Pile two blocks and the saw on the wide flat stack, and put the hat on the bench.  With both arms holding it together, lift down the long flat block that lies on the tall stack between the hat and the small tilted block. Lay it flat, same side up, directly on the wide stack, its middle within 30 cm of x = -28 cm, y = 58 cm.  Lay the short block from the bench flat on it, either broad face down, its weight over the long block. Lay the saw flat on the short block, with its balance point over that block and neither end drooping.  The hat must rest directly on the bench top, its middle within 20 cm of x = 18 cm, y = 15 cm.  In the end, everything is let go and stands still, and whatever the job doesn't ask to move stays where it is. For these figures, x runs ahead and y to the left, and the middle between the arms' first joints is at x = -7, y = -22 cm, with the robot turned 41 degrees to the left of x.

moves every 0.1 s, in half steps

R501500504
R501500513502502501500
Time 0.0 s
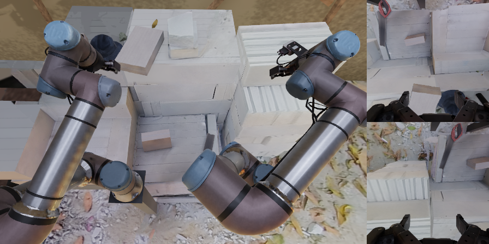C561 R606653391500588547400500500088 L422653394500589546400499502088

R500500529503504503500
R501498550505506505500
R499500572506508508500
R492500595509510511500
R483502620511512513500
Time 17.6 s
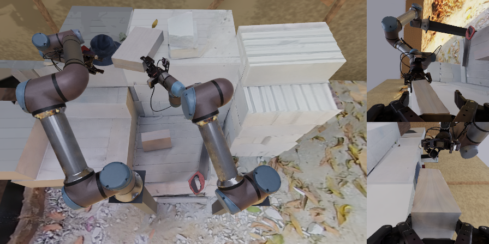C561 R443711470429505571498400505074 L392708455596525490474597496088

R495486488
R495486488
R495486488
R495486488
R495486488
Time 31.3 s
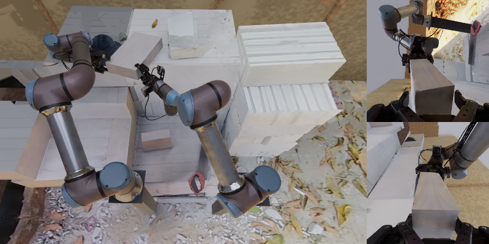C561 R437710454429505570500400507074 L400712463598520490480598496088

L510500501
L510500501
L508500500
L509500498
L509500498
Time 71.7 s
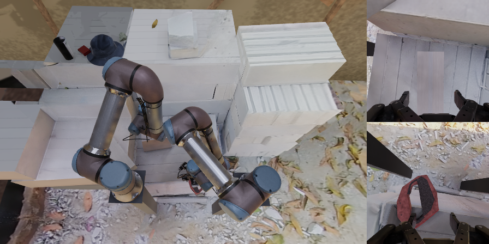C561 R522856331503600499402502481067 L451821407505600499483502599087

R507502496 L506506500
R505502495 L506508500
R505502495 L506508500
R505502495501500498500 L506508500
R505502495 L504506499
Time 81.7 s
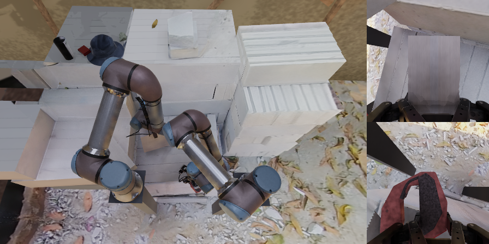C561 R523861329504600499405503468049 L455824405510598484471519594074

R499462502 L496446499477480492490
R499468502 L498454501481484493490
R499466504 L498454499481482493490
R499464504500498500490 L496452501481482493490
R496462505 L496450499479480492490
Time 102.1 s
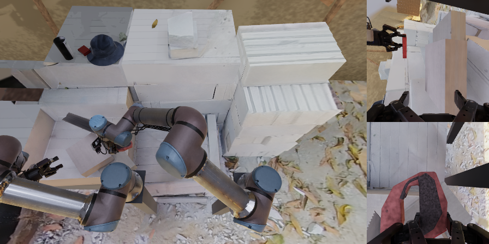C561 R406774357499600501508501400049 L324787342571526565481596481088

R464510494498484499490 L486464504492498512500
R463514492498486499490 L488462507492498512500
R459516491498484499490 L489460509494498515500
R457518490499484502490 L489458511494500515500
R455520490499484502490 L489456511493500517500
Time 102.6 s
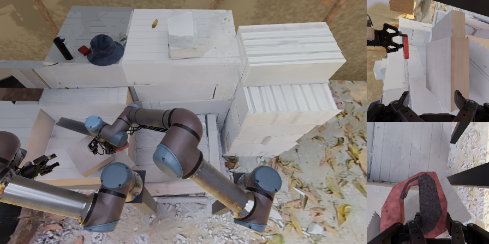C561 R400775357499600500516500401049 L323781344569533564475594478088

R453520489499484502490 L488456513493500517500
R453520489499484502490 L490456514491500516500
R460518489498486499490 L490462512494500513500
R462520487498488499490 L492462512494500513500
R463524485498490499490 L494462515496500513500
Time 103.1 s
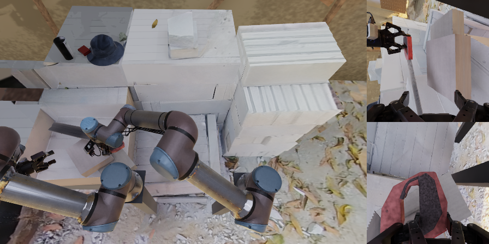C561 R395777356498600500522500403049 L322775346567540563469592475088

R463528483498492499490 L495462517496500513500
R464530482500492500490 L497460518498500516500
R462532481500494500490 L497460520498500516500
R462532481500494500490 L497460520498500516500
R462532481500494500490 L497458520498500516500
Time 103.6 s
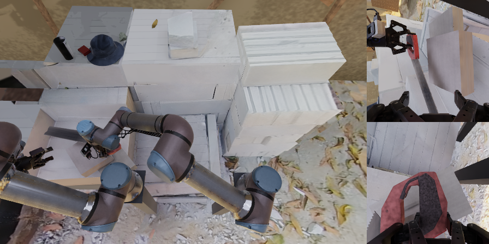C561 R389782354498600499526500404049 L321769349563546562461588474087

R466532482500494500490 L497462518498500514500
R466532482500494500490 L498462520498500514500
R466532480 L500462521500500515500
R466534480 L502460523500500515500
R466534480498496499490 L502460523501500517500
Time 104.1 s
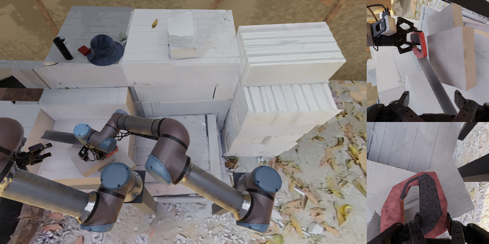C561 R383786351498600499529500404049 L321763352560551562455585473087

R466534480 L501458525501498517500
R466534480498496499490 L501458525501498517500
R467536478 L501458525501498517500
R470532479500496500490 L500464523500500515500
R478526483 L502464523501500513500
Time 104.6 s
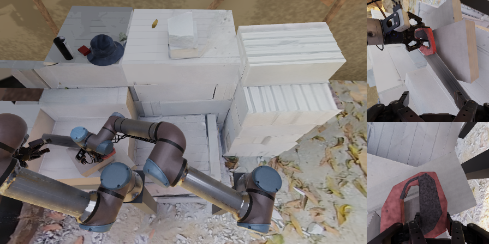C561 R378790349498600499530499405049 L322757356555555562448581474087

R485522487 L502464523501500513500
R490518491 L502464523500500515500
R493516494 L501462525502500515500
R493514494 L501460525501500517500
R495514495 L501460525501500517500
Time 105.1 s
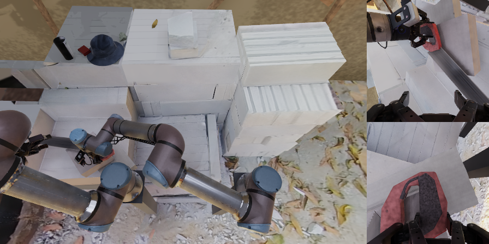C561 R377793348498600499531500405049 L323751360551559563442578474087

R495512495 L501460525501500517500
R498512493 L502464521500500515500
R497510495 L502464521500500515500
R499510496 L502464523500500515500
R499510496 L502462523502500515500
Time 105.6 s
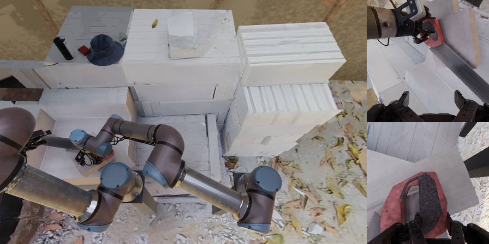C561 R376794348498600499531500405049 L323745363547562563436573475087

R499510496 L501462525502500515500
R499510496 L502462523502500515500
R499510496 L502464523500500515500
R499508496 L500466521501500513500
R499508496 L501468519501500513500
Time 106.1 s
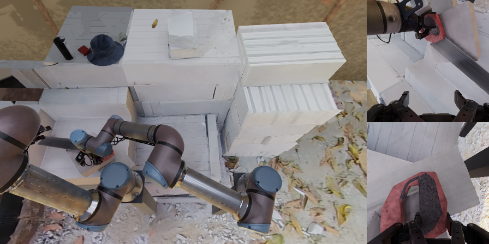C561 R376795348498600499531500405049 L324740367542565563431568476087

R499508496 L499472518501500511500
R499508496 L500474516501500511500
R499508498 L500476515502498509500
R499506498 L499478512500498508500
R500504500 L499480510500498508500
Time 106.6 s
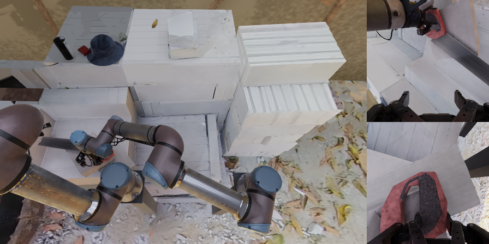C561 R376796347498600499531499405049 L324736369539567563428565476087

L499484510500500506500
R500502500 L497486510500500506500
L498486508
L498488508500500506500
L498488506
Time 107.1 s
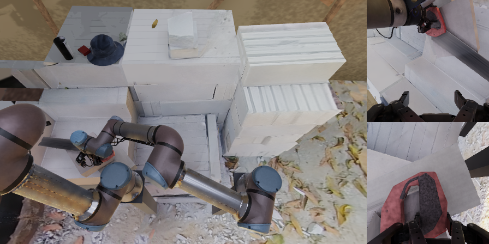C561 R376796347498600499531499405049 L324734371537568564426563476087

R500502500 L498490506
L498490506
L499492504501500504500
L499492504
L497492503
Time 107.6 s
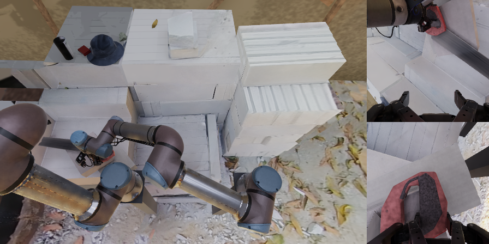C561 R376796347498600499531499405049 L325732372536568564425562477087

L497494503
L497494503499498504500
R500502500 L497494503
L497492503
L499492504
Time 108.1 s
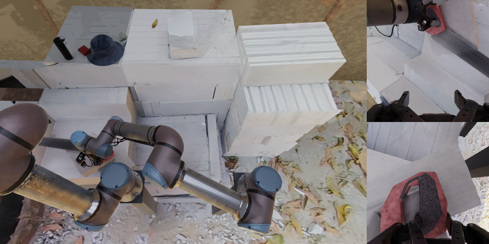C561 R376797347498600499531499405049 L325731372535569564424561476087

L499492504501500504500
L497494503
L497496503
L498498501
hold
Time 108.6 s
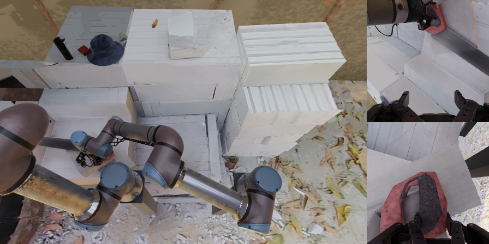C561 R376797347498600499531500405049 L325731373534569564423560477087

hold
hold
R500502500500498500517
R500502500500498500517
R500502500500498500517
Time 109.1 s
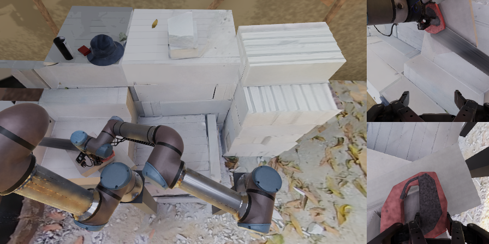C561 R376797347498600499531500405049 L325730373534569564423559477087

R500500500500500500517
R500500500500500500517
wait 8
R500488500
R500476500
R501464502
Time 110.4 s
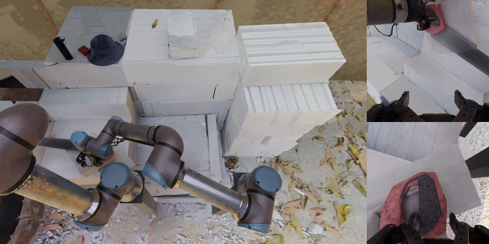C561 R376796347498600499532499405066 L325731373534569564423559476087

R499454502
R501454502
R502454507
R501454513
R501454517
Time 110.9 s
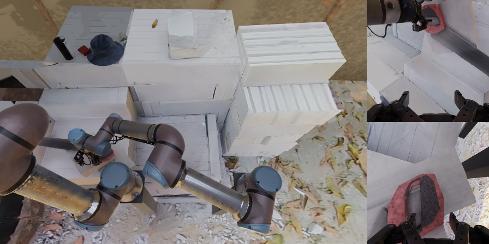C561 R376790348498600499532499405066 L325731373534569564423559476087

R502452521
R500456521
R500466516
R499476512
R498484508
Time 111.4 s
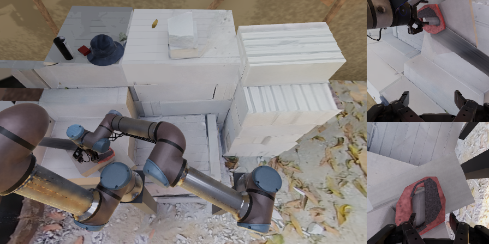C561 R377785350498600499532499405066 L325730373534569564423559476087

R498490506
R498492506
R499494504
R499496504
hold
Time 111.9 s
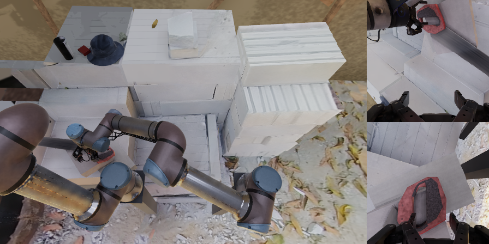C561 R377784350498600499532500405066 L325730373534569564423559477087

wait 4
R504498507
R516486531500506500500
R538468573500512500500
R569446619500520500500
R605422668500530500500
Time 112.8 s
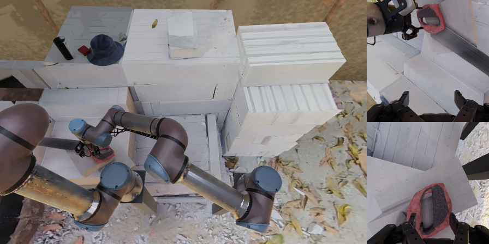C561 R380780358498600499528500404066 L325730373534569564423559477087

R647400709500538500500
R625418672500532500500
R660404692499538498500
R702392708499544498500
R672414666499536498500
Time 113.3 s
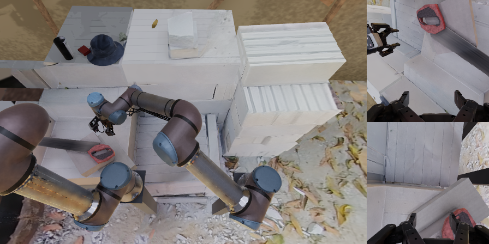C561 R402766388498600499509499400066 L325730373534569564423559477087

R721398684501544498500
R671426631500532500500
R727410648500542500500
R678432608500532500500
R742416621500544500500
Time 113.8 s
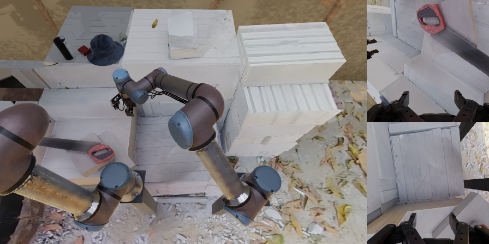C561 R432752411498600500489499401066 L325730373534569564423559477087

R689436588500534500500
R757420592501546498500
R702440566501534498500
R767428562499546498500
R709448541499536498500
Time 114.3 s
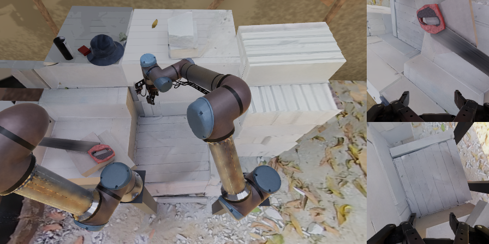C561 R465741424498600500469500405066 L325730373534569564423559477087

R772440530498546499500
R710456515500536500500
R766450497500548500500
R702464490500536500500
R753462464500548500500
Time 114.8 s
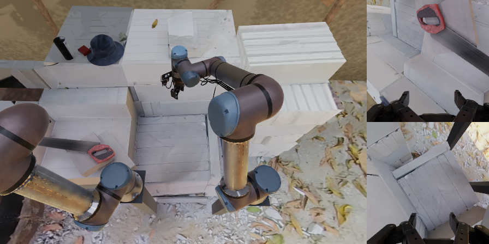C561 R501733426499600500449500414066 L325730373534569564423559477087

R787468432499556498500
R736476437499546498500
R755484405499554498500
R752496377498558499500
R698502393500546500500
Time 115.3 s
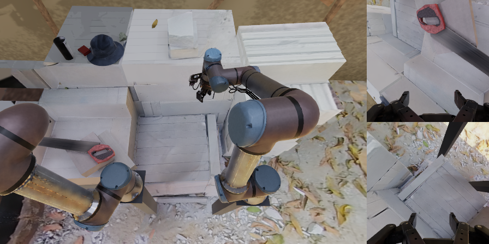C561 R539729416499600500428500430066 L325730373534569564423559477087

R698512370500550500500
R684524352500552500500
R678536331498556499500
R662546321498558499500
R636554324498556499500
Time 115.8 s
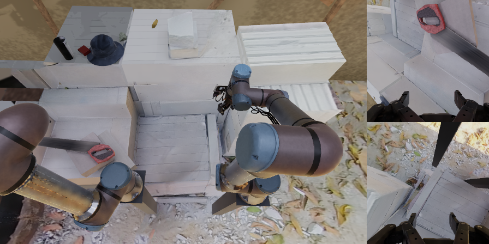C561 R568732394499600501412500453066 L325730373534569564423559477087

R607556339498550499500
R580554360498542499500
R556548387498534499500
R538538417498524499500
R521526446500516500500
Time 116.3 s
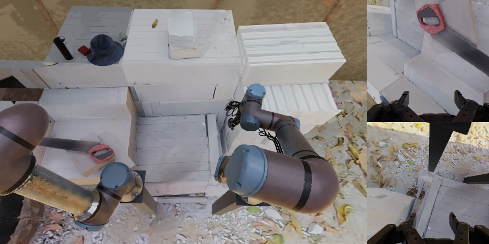C561 R580739374500600500404500472066 L325730373534569564423559477087

R511518468500508500500
R505510483
R503506490
R502504494
R501504496
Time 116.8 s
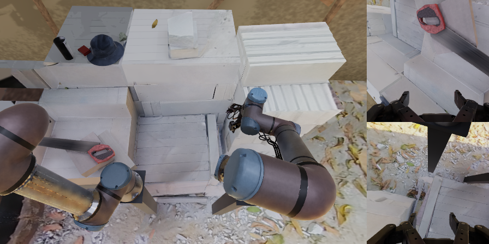C561 R581740372500600500403500475066 L325730373534569564423559477087

R499504498
hold
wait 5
L499500510498500501500
L498500537491504504500
L496500582483508510500
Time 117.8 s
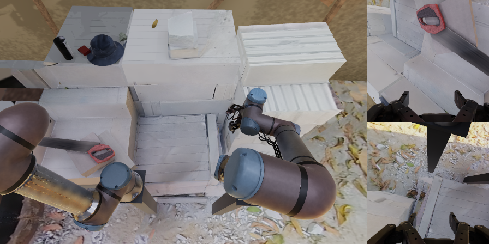C561 R581741371500600500403500475066 L325731373534570563423559476087

L495498638472512517500
L501492698464516525500
L514480755461516537500
L515480714469512531500
L534464752470508539500
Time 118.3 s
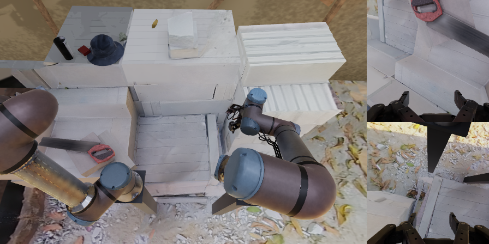C561 R581741371500600500403500475066 L325730399529583548415546473087

L561444789477506545500
L556450738483504539500
L590428780490500545500
L575442708495500534500
L612418747499496539500
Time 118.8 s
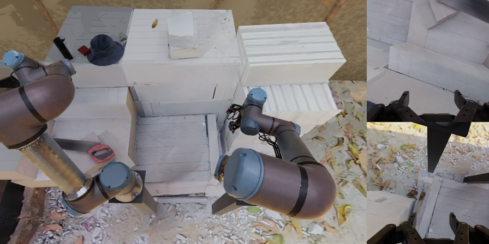C561 R581741371500600500403500475066 L334722440510592538407522472087

L591434687502498530500
L632410726509494534500
L606428671510496525500
L645406702515494529500
L614426650513496520500
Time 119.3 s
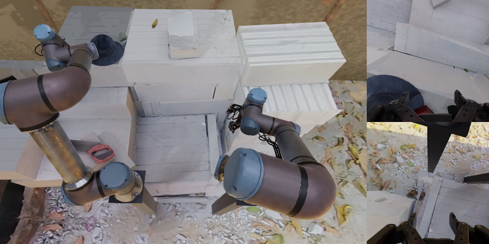C561 R581741371500600500403500475066 L349712467496591541405509470087

L648408670516494523500
L667400669521492522500
L637418634518494517500
L635420620519494516500
L606436590516496511500
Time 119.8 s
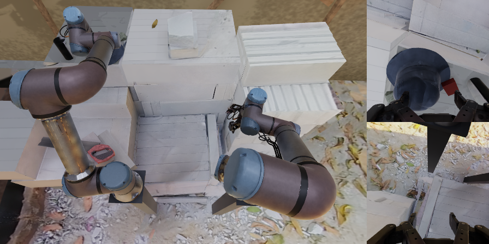C561 R581741371500600500403500475066 L372698492484586549405501468087

L577454561510496507500
L548470538507498504500
L526484520
L514492510
L507496506
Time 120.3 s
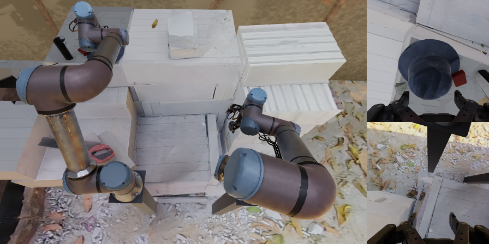C561 R581741371500600500403500475066 L380693498481584551406500467087

L503498503
hold
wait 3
L495508509
L493516517
L489522524
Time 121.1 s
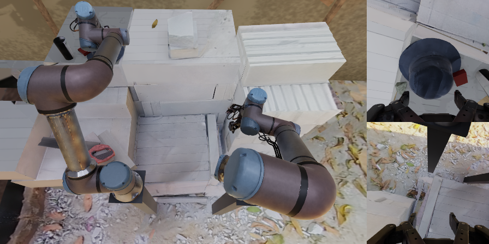C561 R581741371500600500403500475066 L380694499481583552406500466087

L488528530
L486530534
L488526528
L489528526
L489528524
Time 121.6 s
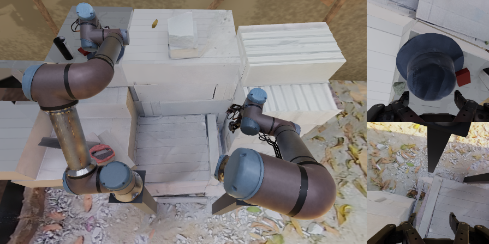C561 R581741371500600500403500475066 L378698503481583552406500466087

L489530524
L490530522
L490528522
L490526520
L493524519
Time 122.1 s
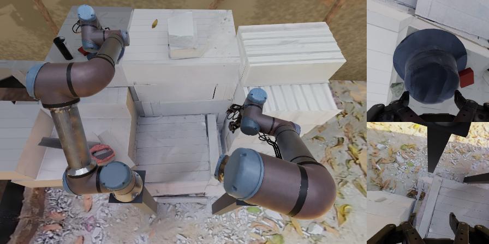C561 R581741371500600500403500475066 L377702507481583552406500466087

L494522515
L495520511
L496520507
L497520503
L498518501
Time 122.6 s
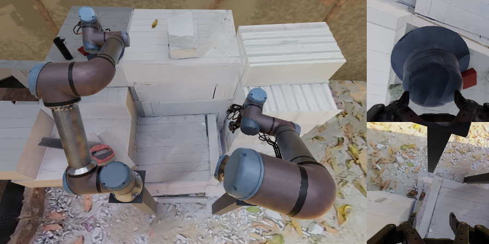C561 R581741371500600500403500475066 L376705508481583552406500466087

L498518499
L498518499
L499516498
L499514498
L501514498
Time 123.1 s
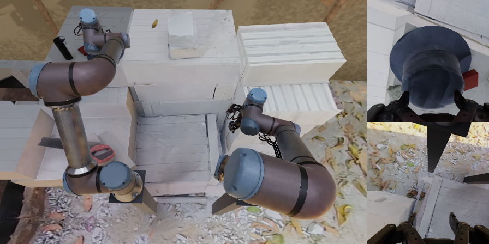C561 R581741371500600500403500475066 L376707509481583552406500466087

L501514498
L501514498
L501512498
L501512498
L499512498
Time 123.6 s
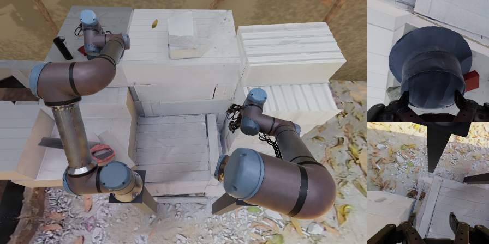C561 R581741371500600500403500475066 L376708509481583552406500466087

L499512498
L499512498
L501512498
L501512498
L501512498
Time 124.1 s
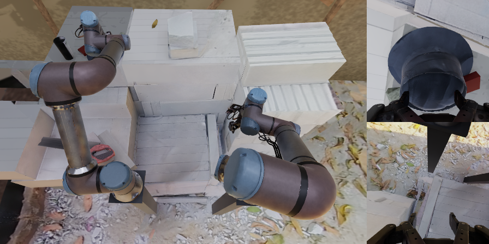C561 R581741371500600500403500475066 L376710509481583552406500466087

L501512498
L501510498500500500460
L499508498500500500460
L499506498500500500460
L499504498
